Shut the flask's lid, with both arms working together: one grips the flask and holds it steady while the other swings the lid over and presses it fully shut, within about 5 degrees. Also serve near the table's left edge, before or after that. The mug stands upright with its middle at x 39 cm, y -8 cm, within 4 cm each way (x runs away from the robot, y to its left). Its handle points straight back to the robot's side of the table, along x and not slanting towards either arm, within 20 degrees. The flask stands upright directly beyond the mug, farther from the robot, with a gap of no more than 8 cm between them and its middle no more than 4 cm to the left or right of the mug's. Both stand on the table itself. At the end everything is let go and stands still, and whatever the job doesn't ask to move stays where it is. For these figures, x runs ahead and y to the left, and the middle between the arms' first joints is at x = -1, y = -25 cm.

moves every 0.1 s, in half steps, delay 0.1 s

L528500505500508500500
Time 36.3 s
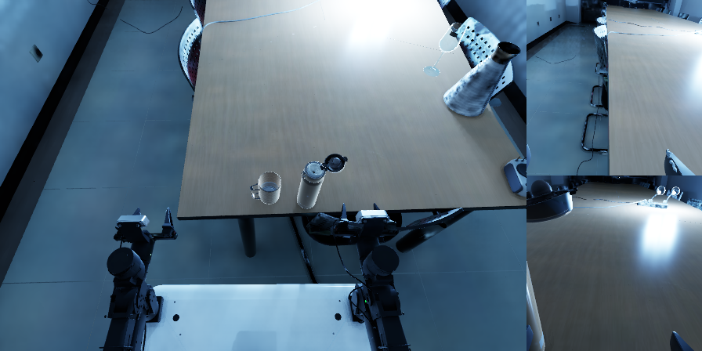C559 R571682335501506600600499499085 L422683332501507600600494499086

L558498509500516500500
L566492511504518500500
L560486511508516500500
L561484513508516500500
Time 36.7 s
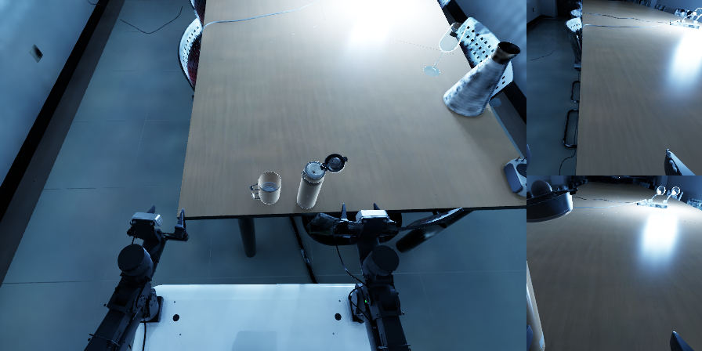C559 R571682335501506600600499499085 L433685333515509599599495486086

L563482513508516500500
L563480513510516498500
L565474513510516498500
L565472513510516496500
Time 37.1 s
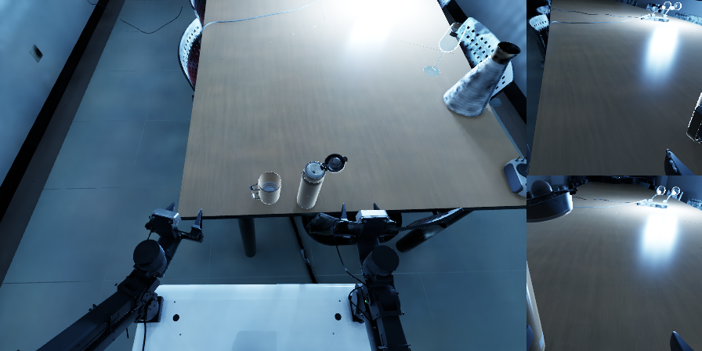C559 R571682335501506600600499499085 L449685335529509595596496471086

L565474513510518496500
L567478513510518496500
L569478513508520498500
L572478511508520498500
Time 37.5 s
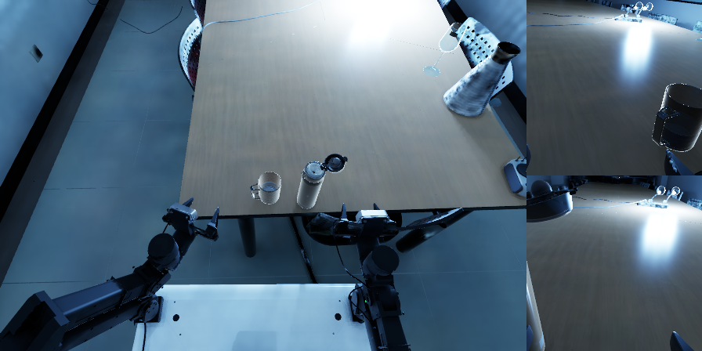C559 R571682335501506600600499499085 L460684337540508591592496460086

L572482511508520498500
L572486511506520498500
L572484511506522496500
L572486509506522498500
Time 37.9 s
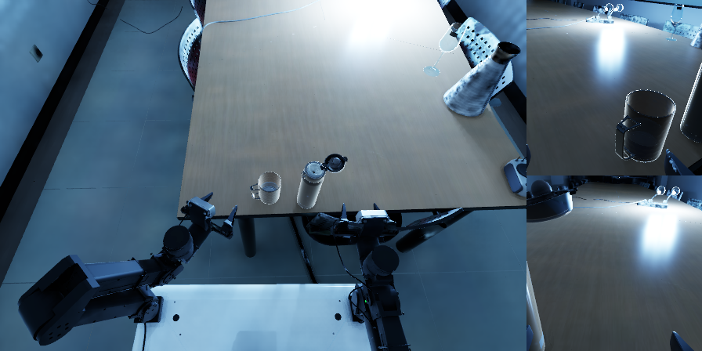C559 R571682335501506600600499499085 L476683340554506584584497446086

L572486509506522498500
L572486509506522498500
L572488509506522498500
L574490507506522498500
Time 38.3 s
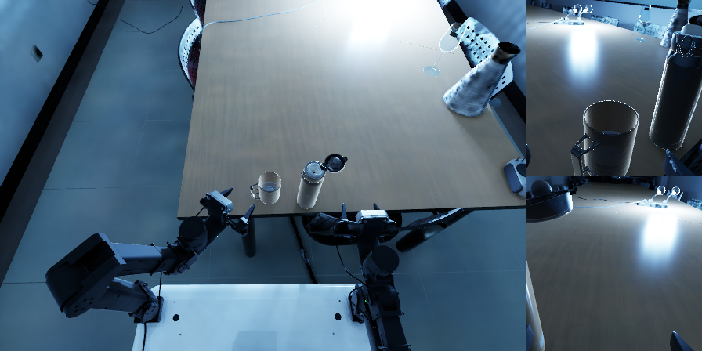C559 R571682335501506600600499499085 L488682342564505577577497436086

L574490507506522498500
L572488507504522498500
L570490509504522498500
L566494507504520500500
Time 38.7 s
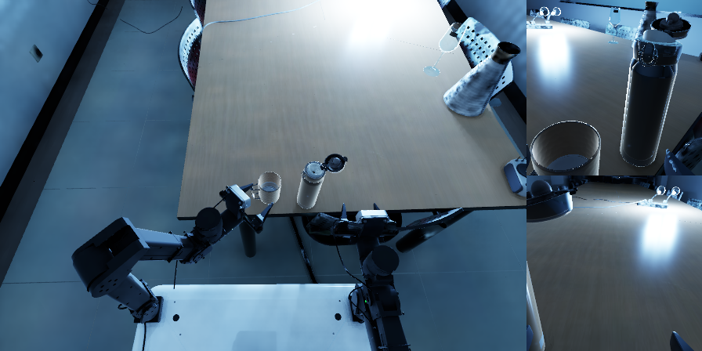C559 R571682335501506600600499499085 L503681344574503567567497426086

L556498505502516502500
L546496504502514502500
L526498503502508500500
L520500501502508500500
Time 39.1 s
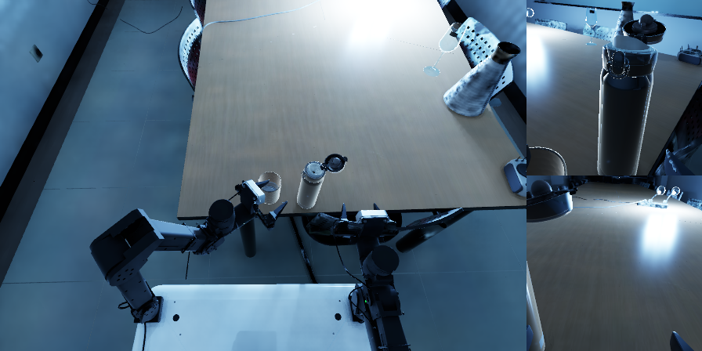C559 R571682335501506600600499499085 L513681345581503558558498419086

L522496503502508500500
L524492503504506500500
L520498501502506500500
L518500501
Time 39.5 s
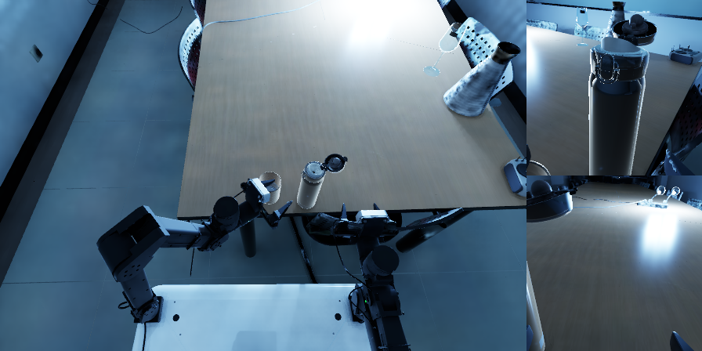C559 R571682335501506600600499499085 L516681345583502555555498417086

L516498503502504500500
L516496503502504500500
L514496501502506500500
L510496500
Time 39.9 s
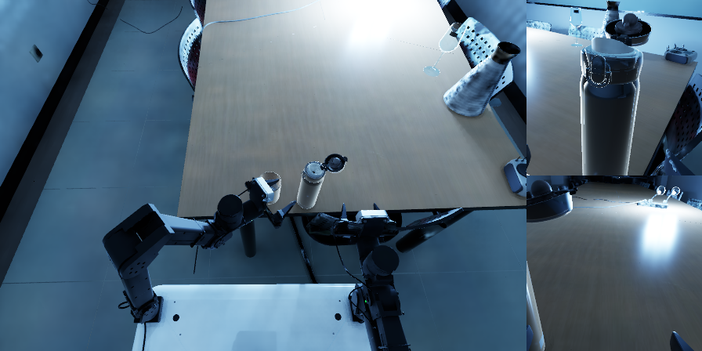C559 R571682335501506600600499499085 L519681346585502553553498415086

L504498500
hold
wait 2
L519502513
L541508524
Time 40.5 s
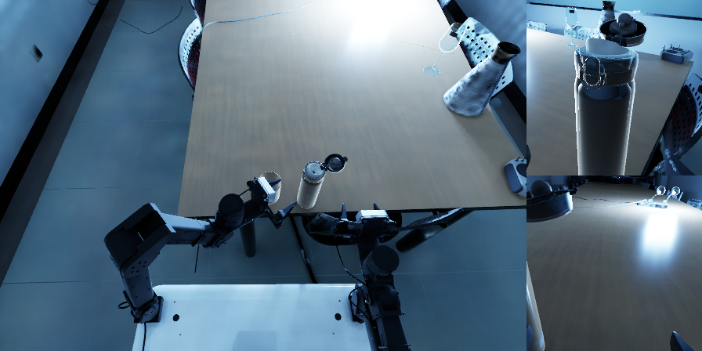C559 R571682335501506600600499499085 L522681347586502551552498414086

L549512528
L549512530
L549508532
L549508530
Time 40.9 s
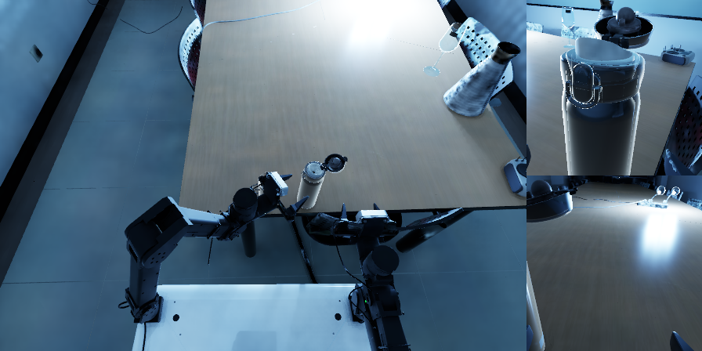C559 R571682335501506600600499499085 L532683352586502551551499414086

L549506530
L547504530
L529502519
L519502513
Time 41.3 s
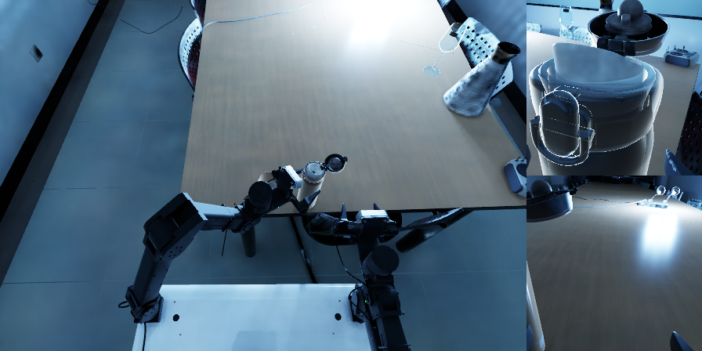C559 R571682335501506600600499499085 L540684357586502551551499414086

L519500515
L514500511500498500465
L504500504500498500465
L500498500500498500479
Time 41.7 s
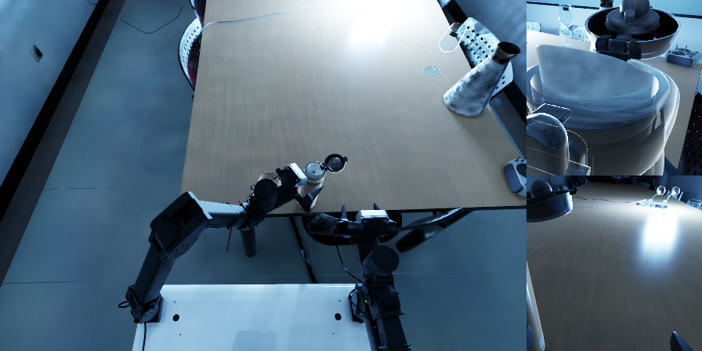C559 R571682335501506600600499499085 L543685359586502551551499414066

L500498502500498500485
L500498502500498500485
L500498502500498500485
L500468502
L500440500
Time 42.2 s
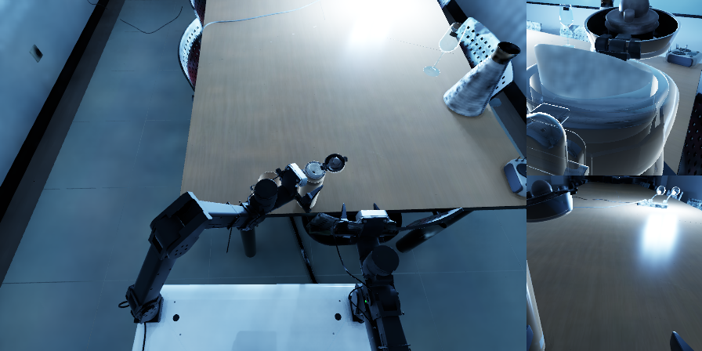C559 R571682335501506600600499499085 L543685359586504551552499414066

L500444500
L502448500506500492490
L502452500509500488490
L502450500511500488490
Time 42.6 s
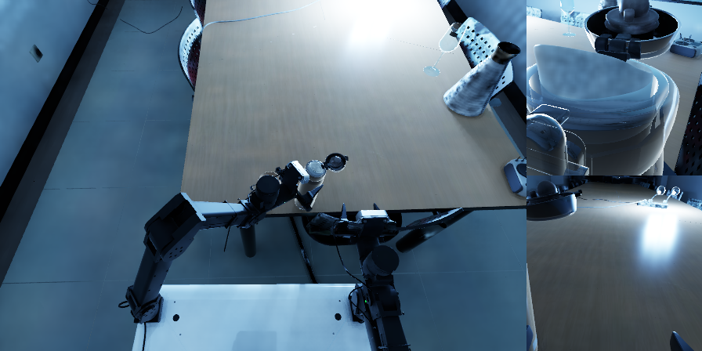C559 R571682335501506600600499499085 L542684359585510552552498415066

L502448500511500488490
L502448500511502488490
L502456502509502488490
L500470502506500492490
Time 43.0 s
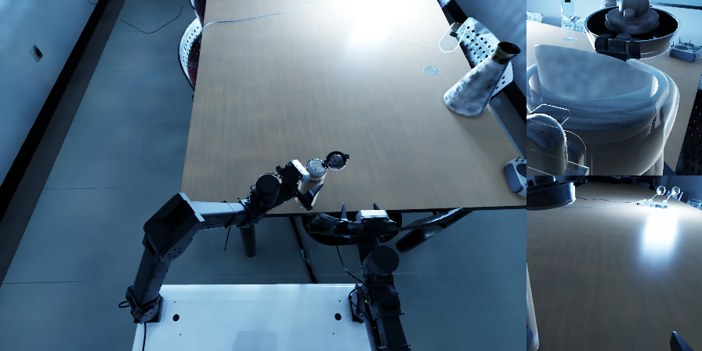C559 R571682335501506600600499499085 L543681359585506552552498415066

L500486500
L500496500
hold
hold
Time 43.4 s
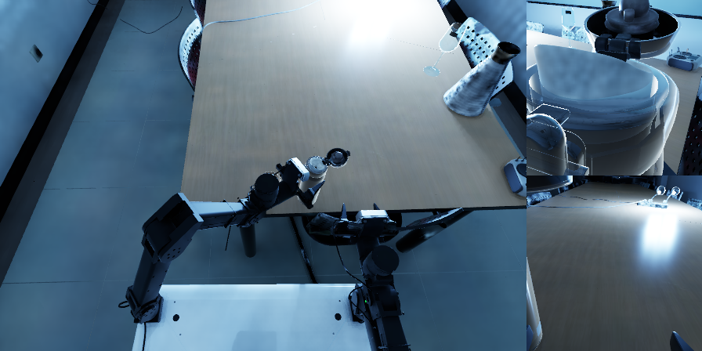C559 R571682335501506600600499499085 L543678359585503552552499415066

R479498513500496500495 L493498528
R459496524500490500495 L487498555
R453486530504488500492 L479504573
R455478532506490502494 L473522573
R453476532506490502492 L469526559496502506490
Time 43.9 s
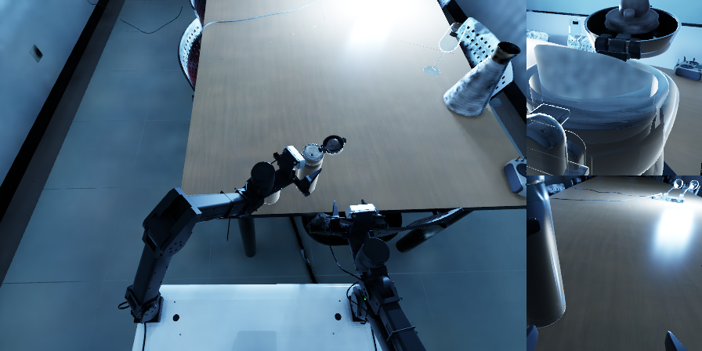C559 R564685339494511599600498506077 L540675370585500553553499415066

R450472534508490502494 L466520550496504504490
R450472534508490504492 L458514546496504502490
R448472534508488504494 L452514544
R446474536506488504491 L446516540
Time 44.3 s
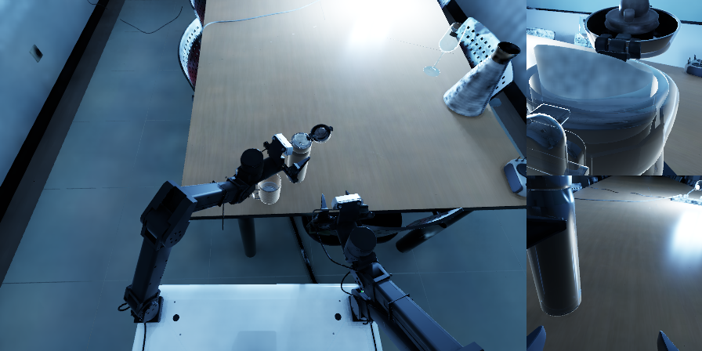C559 R554683346486511598599498514067 L532675380585501553553499415066

R444478536506488504493 L442514535
R444478536506486504491 L441514529
R444478536506486504494 L439512525
R440478535504486502491 L437506519
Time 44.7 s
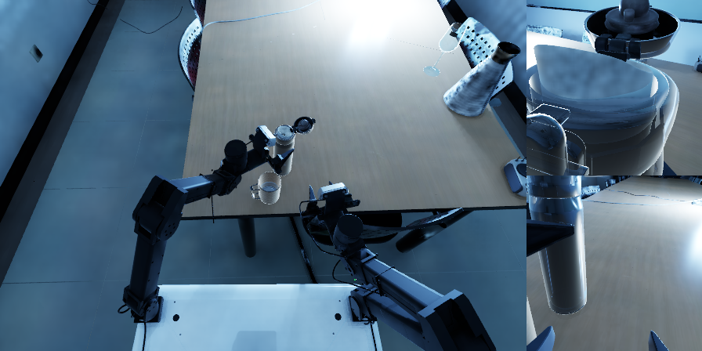C559 R542682353477511597597498523055 L518676389585502553553499415066

R440482533502484502494 L435504515
R440484533502484502491 L433504513
R440486533502484502493 L433504513
R440484533504484502491 L433504511
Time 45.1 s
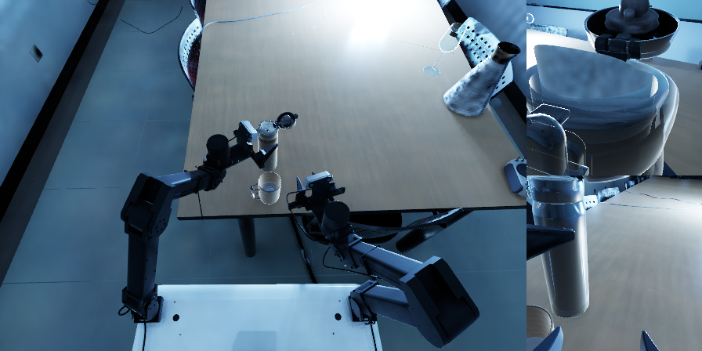C559 R531680360468511594595499532044 L505676393585502553553498415066

R440484533504484502494 L433504511
R438484533502484502491 L434504507
R438486533502484502493 L432506503
R441488531500484500491 L432506503
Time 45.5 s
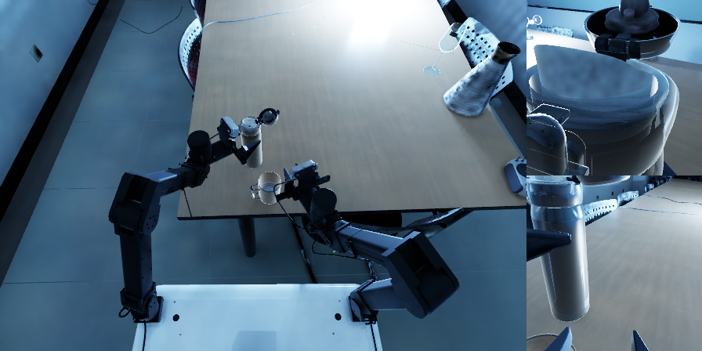C559 R521679366461511591592499540034 L493675395585501553553498415066

R441490531500484500494 L432506503
R441490531500484500491 L432508503
R441494531500484500494 L432508503
R441494531500484500491 L432510501
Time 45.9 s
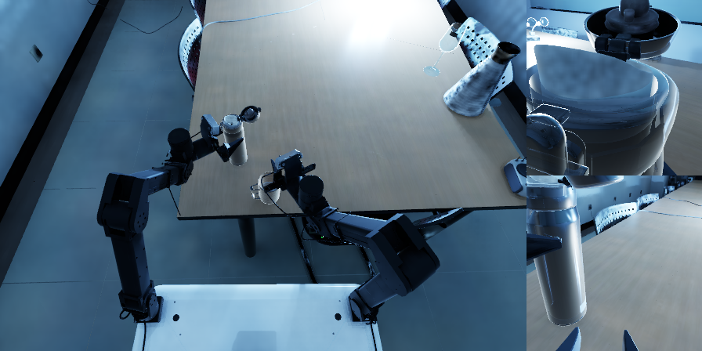C559 R508678374451511587587500549023 L477674397585500553553498415066

R441492531500484500494 L432512499
R441492529498484500491 L432520499
R443492529498484498493 L436526499
R461496516500490498500 L462526498
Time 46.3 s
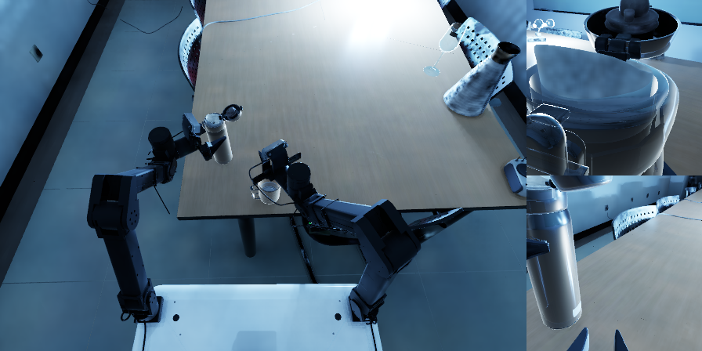C559 R497677381444512582582500557011 L463674398585500553553499415066

R465496514500490500500 L480540497494504502490
R463494518500490500500 L490554496492504502490
R463492518500490500500 L486556495492502500490
R476496509500492500500 L488542497492500500490
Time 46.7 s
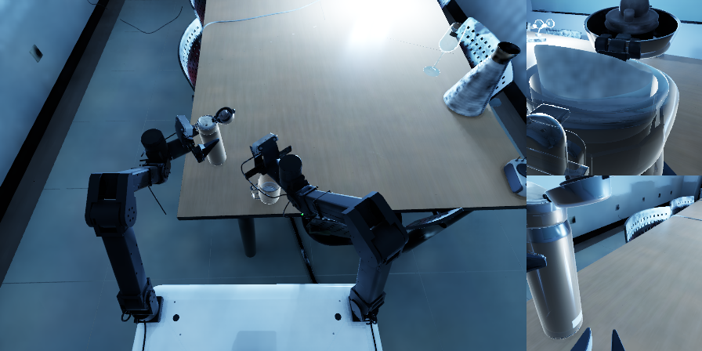C559 R491676385440512579580500561011 L459678398585500552552500415066

R480496507500492500489 L494532498492500500490
R480494509500494500489 L500530498492502500490
R480492509500494500500 L502534498492502500490
R482494507 L502534498490502500490
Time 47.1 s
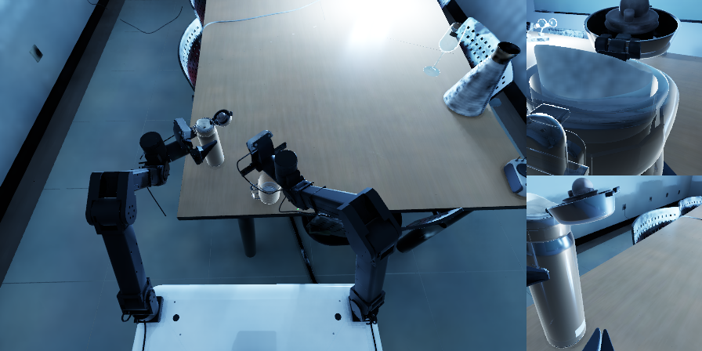C559 R488677386438513577578501563000 L458680398585499552552501415066

R482494505500494500500 L500530496492502500490
R484494505502494500500 L500530496492500500490
R484494505502494500500 L502532496492500500490
R486494503 L500530498490500500490
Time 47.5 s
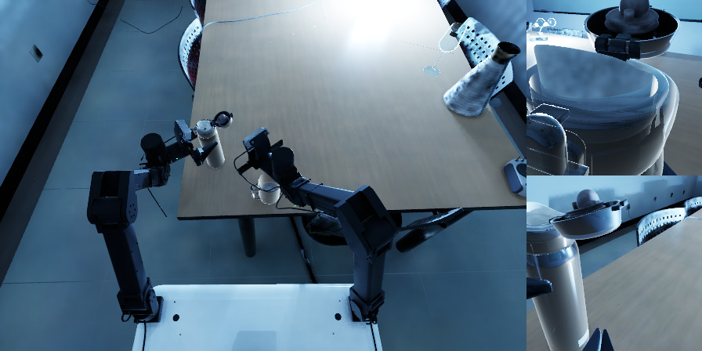C559 R485677388436513576576501565000 L458681398585499552552501415066

R492492500 L500528498490500500490
R494494498 L500526498490500500490
R496494500 L500526498490500500490
R496494500 L500526498490500500490
R496494498 L500524498490500500490
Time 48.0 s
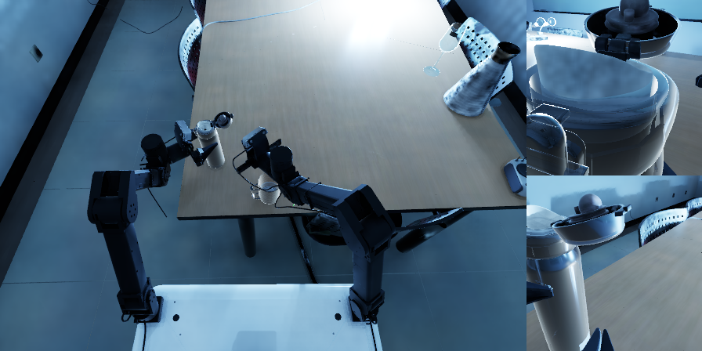C559 R485676388435513575576500565000 L458682398585499552552501415066

R498494498 L500520500492500500490
R498496498 L500512500
R500496500 L500506500
R500496500
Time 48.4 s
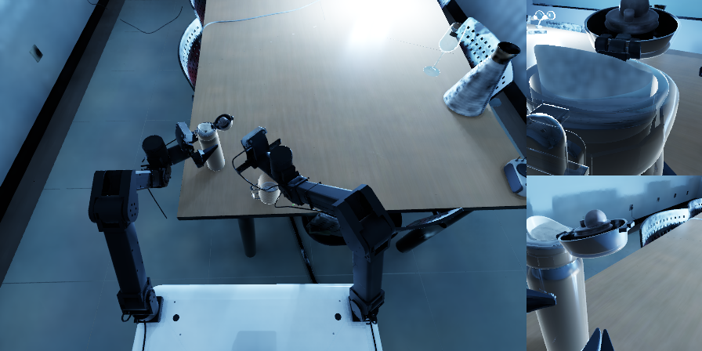C559 R484676388435513575575500566000 L458684398585501552552498415066

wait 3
R483500519
R466502539
R458512548
R458518548
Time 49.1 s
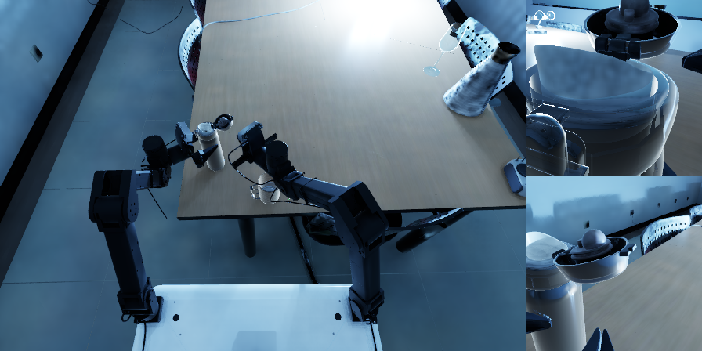C559 R479675394434511574575500566000 L458684398585501552552498415066

R460510548
R460504548
R475478531490502492500
R490458510485502487500
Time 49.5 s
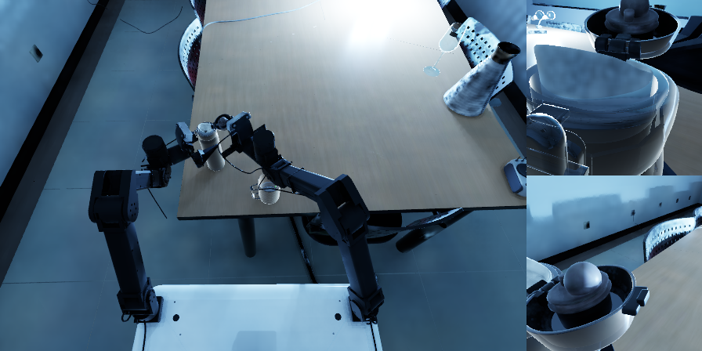C559 R472674402434512574575500566000 L458684398585501552552498415066

R484444497483502485500
R472434491485500485500
R455458484483500485500
R445486481481500483500
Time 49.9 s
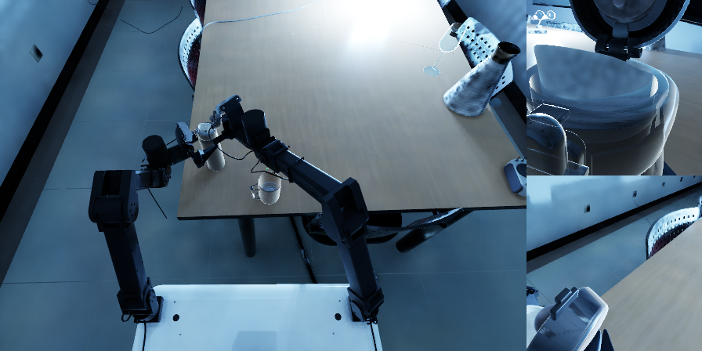C559 R466659402436524573575500566000 L458684398585501552552498415066

R443526483479502481500
R453542486481502483500
R470538493486502489500
R480534495490502494500
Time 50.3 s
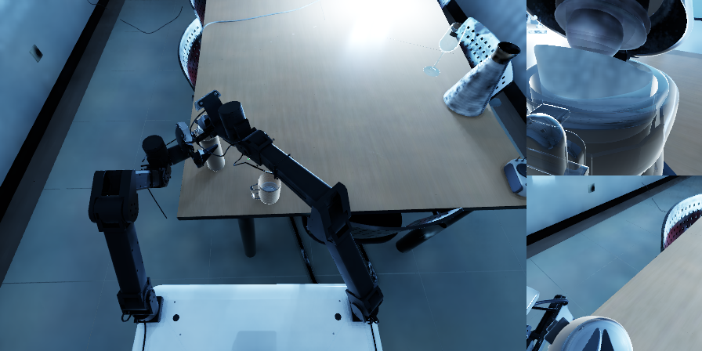C559 R456661399437535570574499567000 L458684398585501552552498415066

R486530499494504496500
R488530499494504496500
R490524500
R494528498
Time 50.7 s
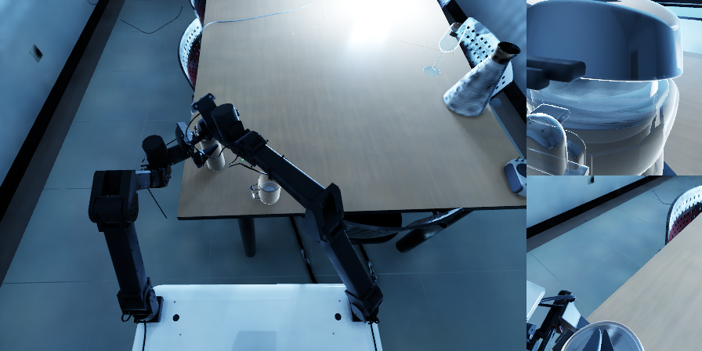C559 R453663399439538569575499566000 L458684398585501552552498415066

R496534498
R498538498
R500538498494502496500
R502540496492502496500
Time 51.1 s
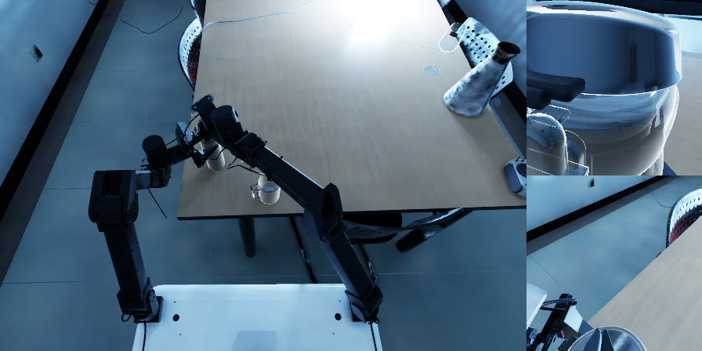C559 R452664399438536570575499566000 L458684398585501552552498415066

R502546496492500494500
R502544496492500494500
R502544496490500492500
R502544496490500492500
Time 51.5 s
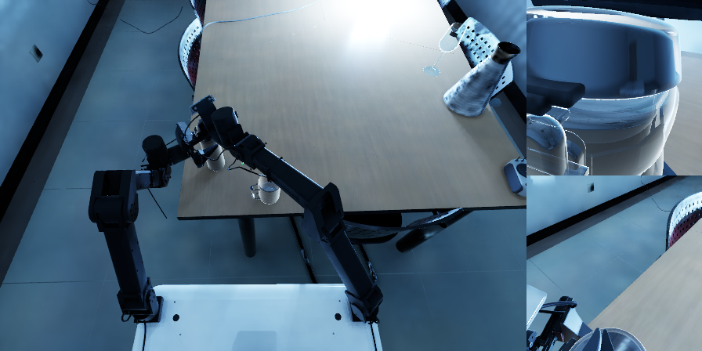C559 R452664399438534571575500566000 L458684398585501552552498415066

R502544494490500492500
R502544494490500492500
R502544494490500492500
R504542494490500492500
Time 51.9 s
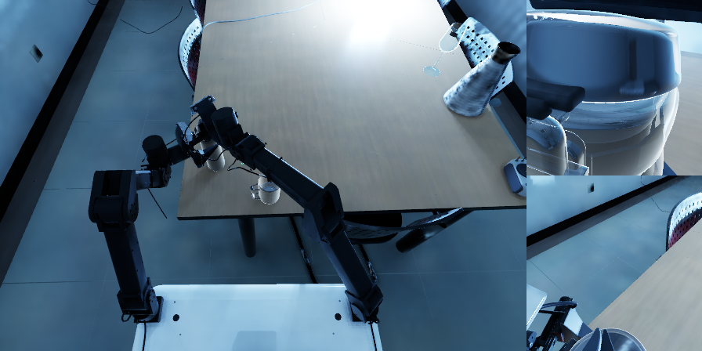C559 R452664399438534571575500566000 L458684398585501552552498415066

R504538496490500492500
R504528498492500494500
R504524498494502494500
R502524498494500496500
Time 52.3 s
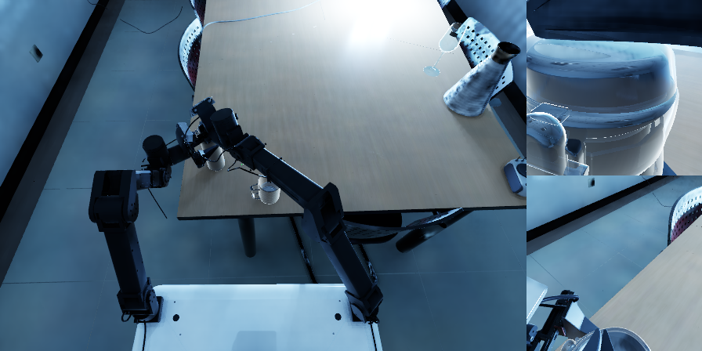C559 R452666398438536570575500566000 L459684398586501552552499414066

R504522500494502496500
R502520500494502496500
R502520500494500496500
R502520500
R502520498
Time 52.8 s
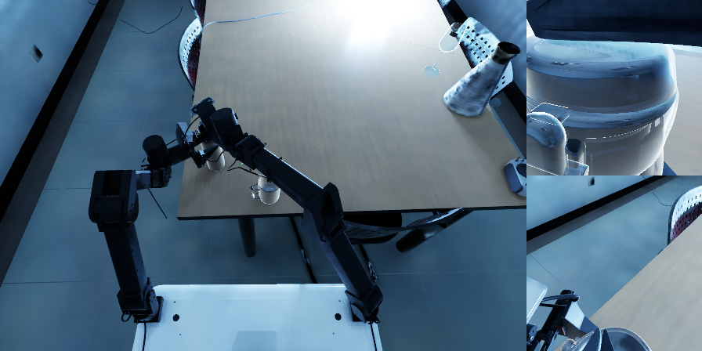C559 R452666398438536570575500566000 L459684398586501552552499414066

R502520498
R502520498
R502520498
R502520498
R500522498
R500492496500500500500
R500462498504500504500
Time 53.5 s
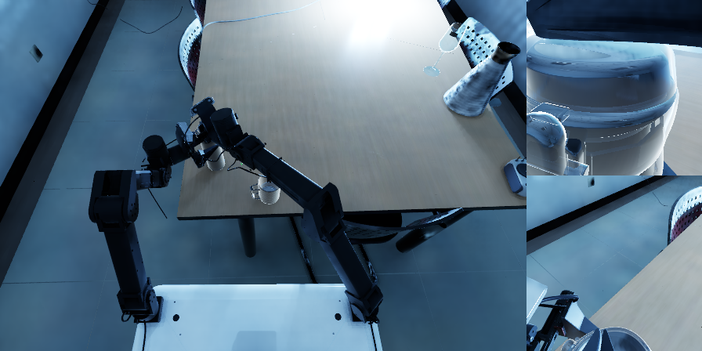C559 R452666399438536570575500566000 L459684398585501552552498415066

R502466498 L500500500500500500520
R500470502506500504500 L500500498500500500520
R498468504508500506500 L500500498504502502514
R498468504508500506500 L500498500508502504500
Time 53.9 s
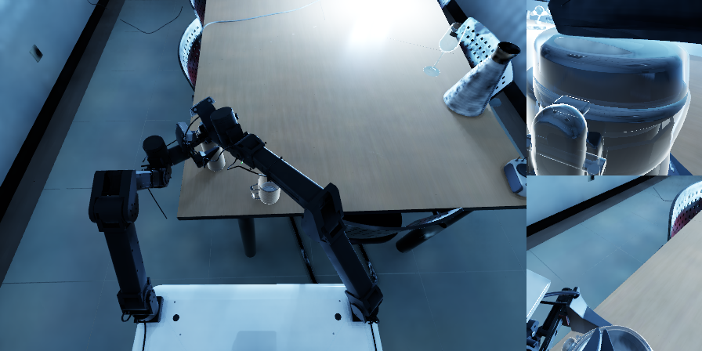C559 R452666398439539569575500566000 L459685398586501552552494415085

R498468504508500506500 L500498500508500502500
R498468504508500506500 L500498502
R498468502508500506500
R515462483508500506500 L482500491
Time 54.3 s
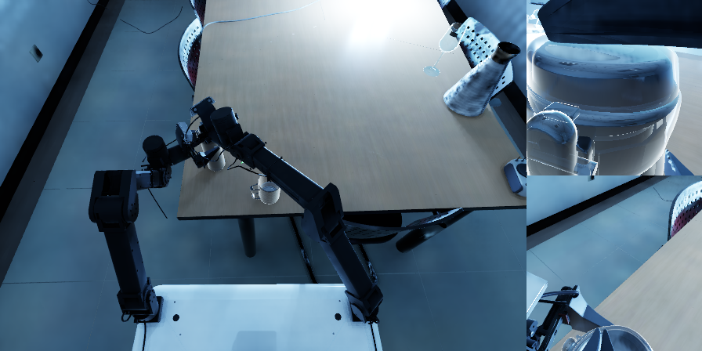C559 R452666398439539569575500566000 L459684397586501551551497414085

R534456463506500506500 L467498480
R546450452506502506500 L453494472
R546444452510502508500 L451486468
R550446456512504511500 L453488466
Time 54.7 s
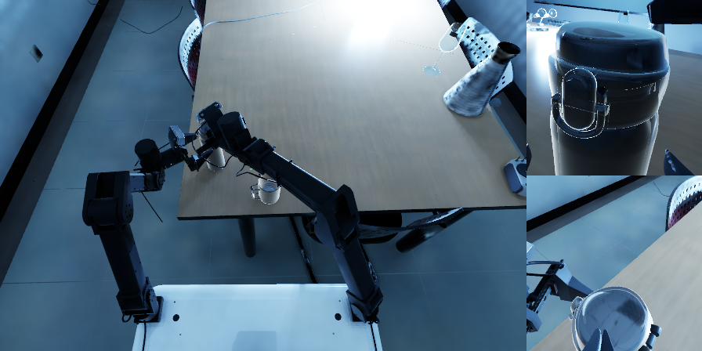C559 R461664389440540569575499566000 L451684393585501552552496415085

R554454458512506511500 L453490466
R558464465512508511500 L458490462500504502500
R561470469512510511500 L460492458500504504500
R565474473512512511500 L476496453498504508500
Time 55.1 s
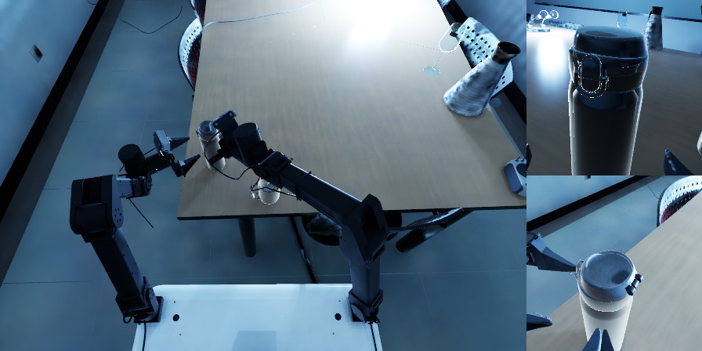C559 R472663380441538572577499564000 L442682386585501552552497415085

R569476477511512513500 L488502449494504510500
R569478479511514513500 L504502452494506510500
R567480481513514513500 L516506455492508510500
R567482481514514511500 L526508457491506512500
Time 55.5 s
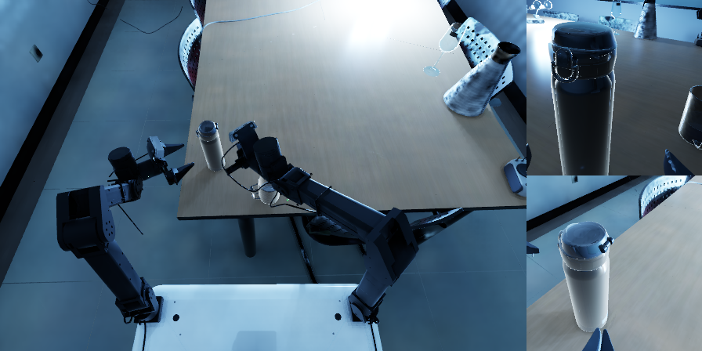C559 R486664374446535577581499558000 L441682378586509550550498414085

R569482481514514511500 L532510457491506512500
R569482481514514511500 L540512460491506514500
R567484481514514511500 L542512460489506516500
R567486479512514511500 L548512460489506516500
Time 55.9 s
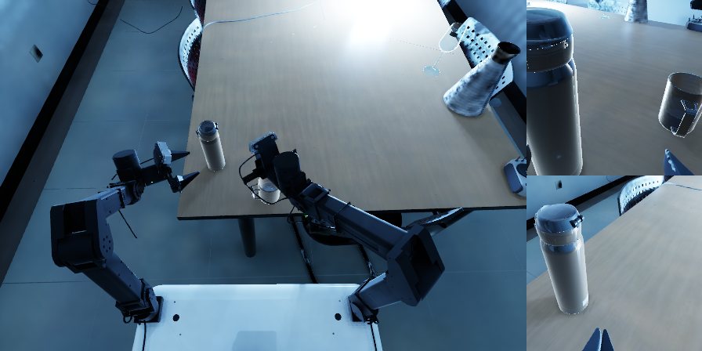C559 R497666370451531581585498552000 L447682371587517546547498412085

R569488479512514511500 L550512462489506516500
R569488481514514511500 L550514464489506516500
R569488481514514509500 L550512466489506518500
R569488479514514509500 L550512466489506518500
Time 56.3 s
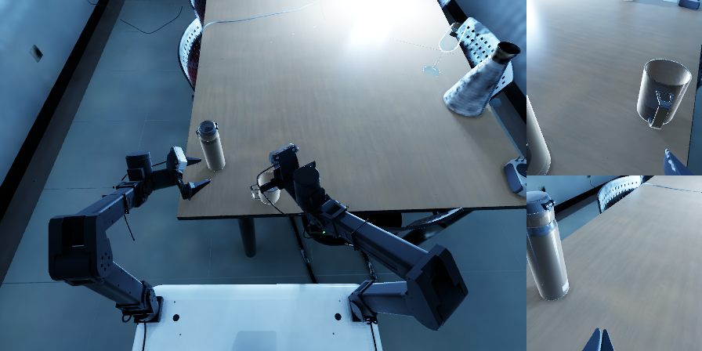C559 R511669364457528586589499545000 L457684364587528541543498410085

R569490479514514509500 L549512468489506518500
R569490479514512509500 L551508472491506518500
R569490479514512507500 L551508474491506518500
R565490477514512507500 L551508476491506518500
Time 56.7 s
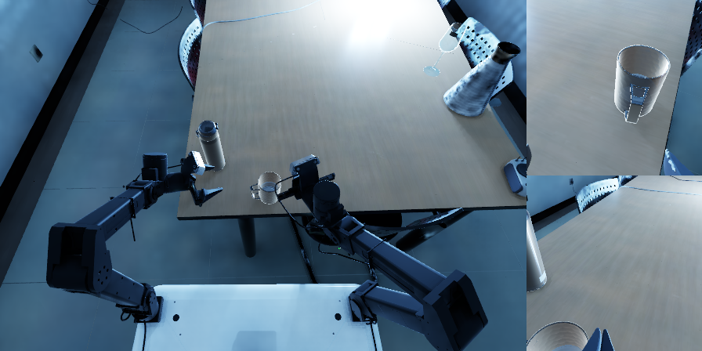C559 R527671359465523591593499536000 L468686358584542534539498408085

R565494477512512507500 L551508480491504518500
R565494477512512507500 L555508482491504518500
R565494477512510505500 L555508486491506520500
R565496477512510505500 L554510492489506520500
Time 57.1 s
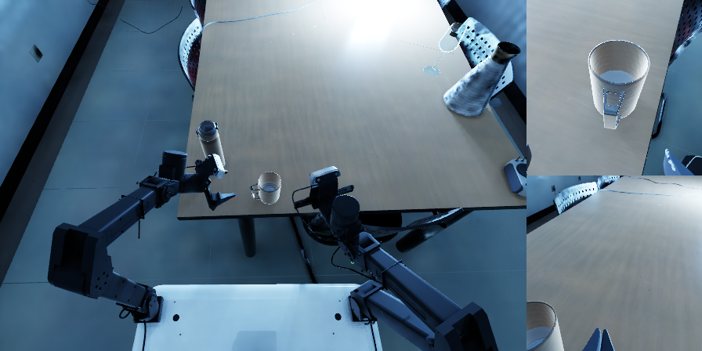C559 R540674354472519594596500528000 L479686354580553529534500406085

R565500475512510505500 L554514496487504521500
R539496486510506502500 L532512497491502514500
R533494487508504502500 L526510501491502512500
R537494486510506502500 L530508507491502512500
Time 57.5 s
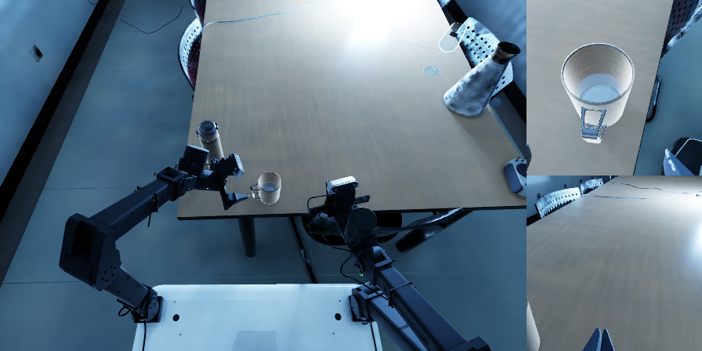C559 R550676350477516596597500523000 L487688355575562524531499405085

R539496486508506502500 L534506506493502512500
R522494491506502500500 L520506501494500508500
R516492493506502500500 L514506505496500506500
R518494493508502500500 L514506507496502506500
